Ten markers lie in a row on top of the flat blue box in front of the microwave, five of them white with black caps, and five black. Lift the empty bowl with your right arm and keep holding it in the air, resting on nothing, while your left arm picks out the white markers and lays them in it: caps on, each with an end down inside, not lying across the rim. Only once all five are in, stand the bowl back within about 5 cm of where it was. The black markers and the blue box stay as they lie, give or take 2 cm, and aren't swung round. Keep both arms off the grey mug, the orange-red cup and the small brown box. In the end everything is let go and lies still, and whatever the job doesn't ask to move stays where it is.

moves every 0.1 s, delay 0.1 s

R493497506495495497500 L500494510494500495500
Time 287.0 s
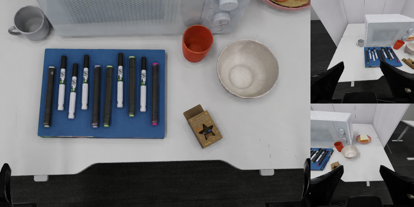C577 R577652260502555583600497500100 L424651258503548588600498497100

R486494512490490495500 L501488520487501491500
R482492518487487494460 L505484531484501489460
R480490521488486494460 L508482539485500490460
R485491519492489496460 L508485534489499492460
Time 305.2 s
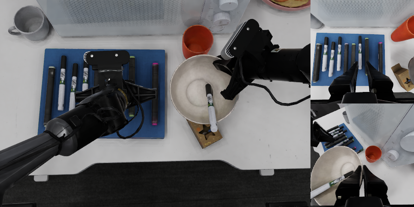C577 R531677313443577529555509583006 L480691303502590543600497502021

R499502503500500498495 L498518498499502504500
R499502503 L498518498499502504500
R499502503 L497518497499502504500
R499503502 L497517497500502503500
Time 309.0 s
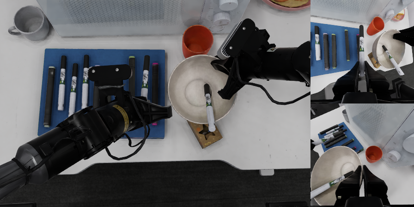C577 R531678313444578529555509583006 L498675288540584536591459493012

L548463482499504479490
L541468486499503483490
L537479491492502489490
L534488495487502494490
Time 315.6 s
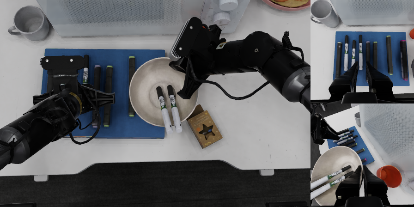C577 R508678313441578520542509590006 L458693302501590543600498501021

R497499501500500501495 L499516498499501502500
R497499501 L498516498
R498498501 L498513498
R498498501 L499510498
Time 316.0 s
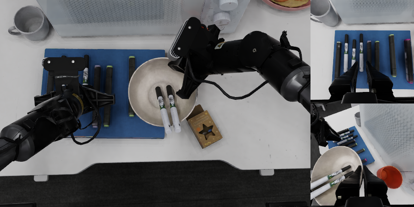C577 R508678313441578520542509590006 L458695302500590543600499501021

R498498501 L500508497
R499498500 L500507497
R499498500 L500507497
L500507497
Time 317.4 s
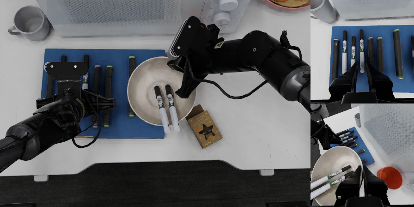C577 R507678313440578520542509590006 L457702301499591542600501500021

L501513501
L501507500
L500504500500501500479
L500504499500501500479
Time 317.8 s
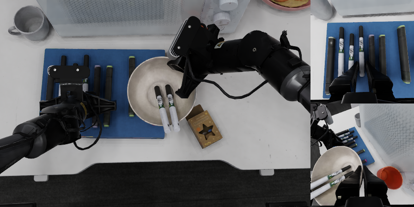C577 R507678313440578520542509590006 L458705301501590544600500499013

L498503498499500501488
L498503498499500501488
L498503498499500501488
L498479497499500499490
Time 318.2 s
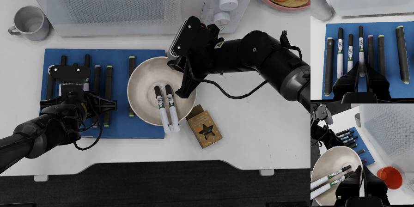C577 R507678313440578520542509590006 L458705301501590544600500499012

L499455497499499497490
L509438493499500489490
L518431491500499481490
L532438483501500476490
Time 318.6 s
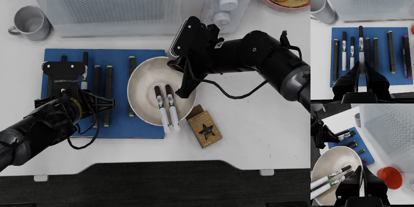C577 R507678313440578520542509590006 L460691298509590542600491499012

L543445477501500474490
L549451473501499474490
L553453471501500473490
L549458474502499476490
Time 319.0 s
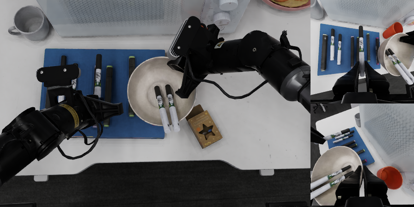C577 R507678313440578520542509590006 L474677289532585541594465499012

L544461479502499477490
L540463482502499479490
L528471490503499485490
L530476491496499488490
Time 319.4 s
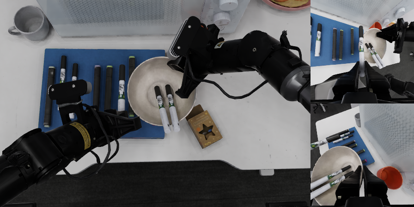C577 R507678313440578520542509590006 L486670282547578541585448501012

L533479492491498490490
L531482492491500493490
L527492493485500496490
L522499496482500497490
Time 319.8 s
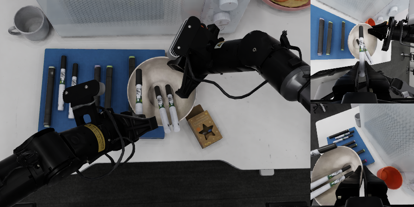C577 R507678313440578520542509590006 L494666279552579533582443509012

L517499498485501498490
L512500500486501498490
L510499502486501498490
L509499502487501497490
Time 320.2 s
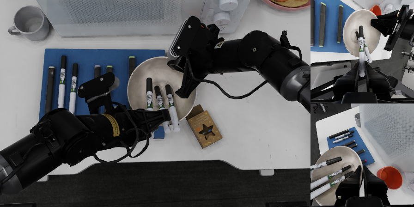C577 R507678313440578520542509590006 L498670278551584518582446520012

L508496502490501497490
L508496502491501497490
L507496502490501498490
L507497503488501498490
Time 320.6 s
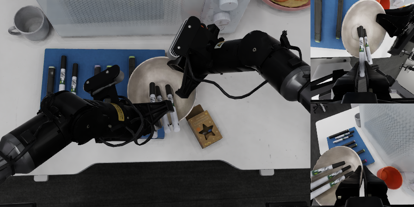C577 R507678313440578520542509590006 L500672279551586507581449528012

L507497502489501497490
L506495501493501497490
L505492501497501497490
L504490501
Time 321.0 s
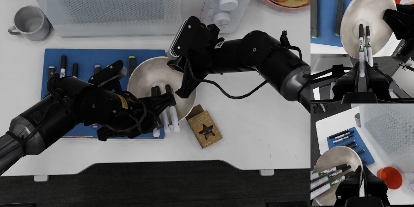C577 R507678313440578520542509590006 L501673279551586498581452533012

L503490501
L503490501
L504490502
L503492501
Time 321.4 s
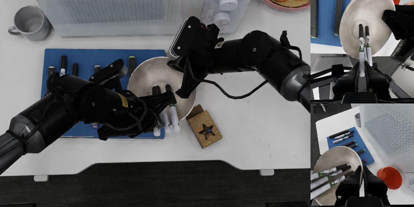C577 R507678313440578520542509590006 L501672279552585498581451533012

L502494501
L500497500
L500497500
L500498500
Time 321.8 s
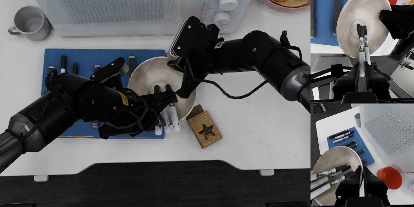C577 R507678313440578520542509590006 L502671279553585498581451533012

hold
hold
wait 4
L500500500500500500514
L500500500500500500509
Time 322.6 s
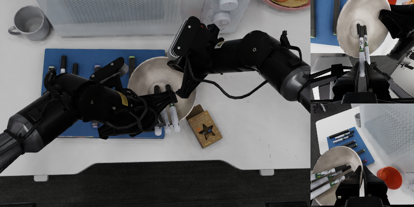C577 R507678313440578520542509590006 L502671279553585498581450532014

L493492501502500500505
L485483501504500500500
R498500500500499500495 L472484505508502504500
R496500500 L462491508510505509500
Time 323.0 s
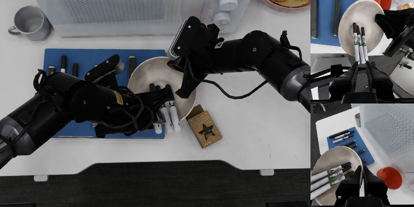C577 R507678313440578520542509590006 L499665280555584502579447530021

R495500500 L464499508509505510500
R494500501 L461507509509505512500
R493500500500499499495 L459512510510506513500
R494501501 L462513509509505512500
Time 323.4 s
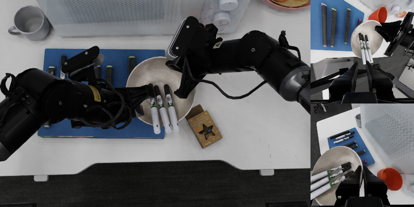C577 R506677313440577520541509591006 L487664284546588509586453520021

R494503500499498499495 L461514510509505513500
R494504500 L458514511510505514500
R494505500 L462512510509505512500
R494505500 L462515511510505513500
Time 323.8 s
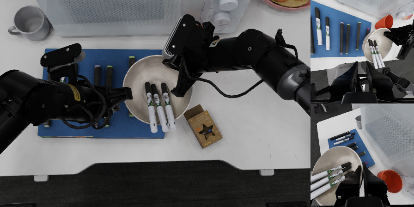C577 R504676314440577520541508591006 L475667287536592516592463510021

R494505500500498499495 L461518513511504513500
R495505500 L466518513511503512500
R494505500 L467523513512503513500
R493505500 L468527513513503513500
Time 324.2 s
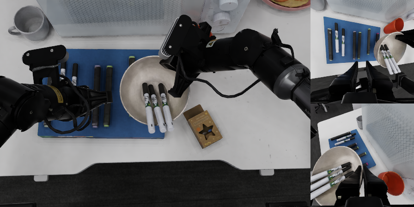C577 R503677313439577519540508591006 L464672291525594525596473503021

R494505500499498499495 L472526511511503512500
R494505500 L476530510511502512500
R494505500 L479534509512501512500
R494505500499498499495 L482535508511501511500
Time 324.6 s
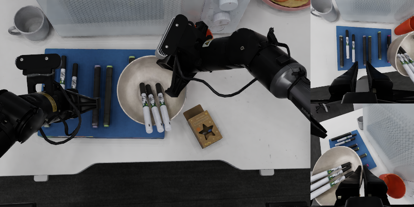C577 R501676313439577519539508592006 L455681294513592536599487498021

R495505500 L489533506507502509500
R496505500 L494529504503502506500
R496505500 L497525502501501504500
R497505499 L499522500501501503500
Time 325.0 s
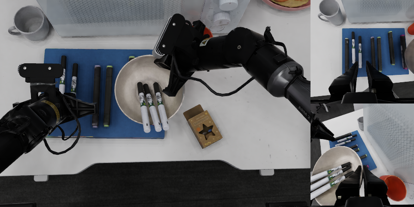C577 R500676314439577519539508592006 L451689296506591542600495497021

R497505499 L499520499500501503500
R497505500 L499518499500501503500
R498505500 L499516498499502503500
R498505500 L500516497
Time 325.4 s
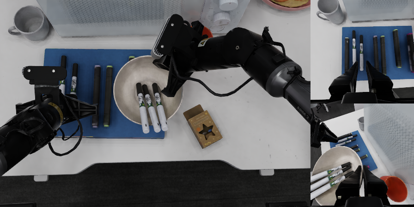C577 R500676314439577518538508592006 L450693297503590543600498497021

R498505500 L500516497
R498505500 L500515497499501502500
R498504499 L500512496
R499503499 L500509496
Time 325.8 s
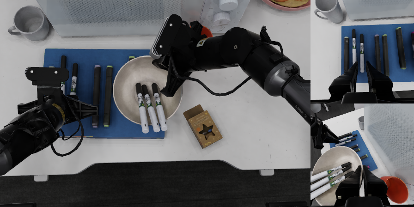C577 R499677314439578518538509592006 L450696297501590543600500497021

L500508496
L501508496
L501508495
L501508495
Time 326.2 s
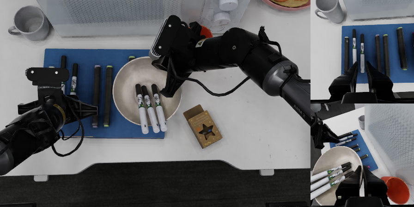C577 R499678313440578517538509592006 L450696297501590543600500497021

L501506496
L501503498
hold
hold
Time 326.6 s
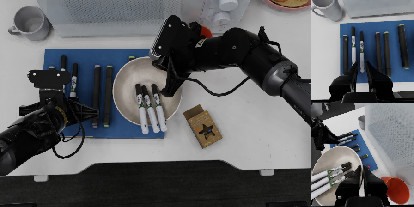C577 R499678313440578517538509592006 L450698296501591542600500496021

hold
L500510499
L500519498
L500522498
L501520499
L501513501
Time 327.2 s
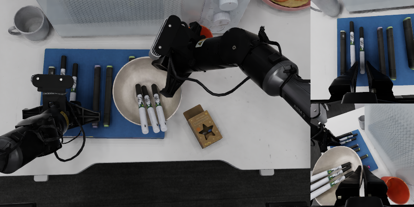C577 R499678313440578517538509592006 L450704295501591542600501496021

L501507501
L500504501500500500479
L499504499500500500479
L497503498499500501487
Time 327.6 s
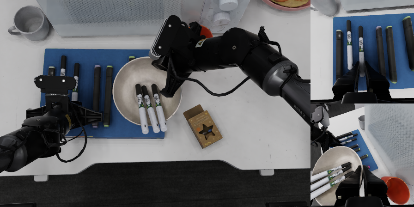C577 R499678313440578517538509592006 L451705296503590544600499495012

L496503498499499501488
L496504498499500501488
L496484498499499500490
L497480497499499499490
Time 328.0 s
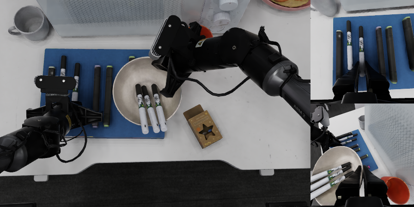C577 R499678313440578517538509592006 L451705296503590543600499495012

L499458498499500496490
L507444498500498488490
L516434495501498481490
L531439487501498476490
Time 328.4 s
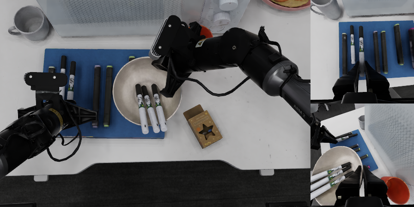C577 R499678313440578517538509592006 L452691293510591541599490497012

L540445482501497474490
L546451479501497474490
L550453477501497474490
L553453476502497473490
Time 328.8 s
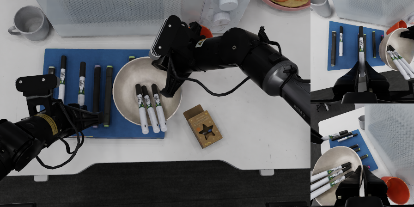C577 R499678313440578517538509592006 L465678286532585541593464500012

L553453476502496472490
L549462483496496478490
L544470490491496484490
L534478494491498490490
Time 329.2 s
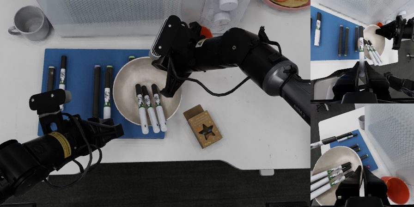C577 R499678313440578517538509592006 L480668279549578540583445506012

L527491496485498494490
L521498498482499496490
L516498499486500497490
L512498501486501497490
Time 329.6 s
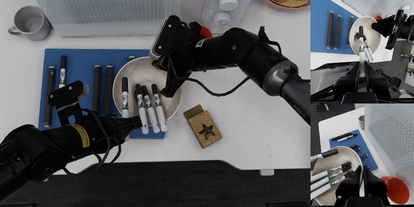C577 R499678313440578517538509592006 L487669277550582526581445519012

L510498503487501497490
L509498504487501497490
L508496503491501497490
L507496503491501496490
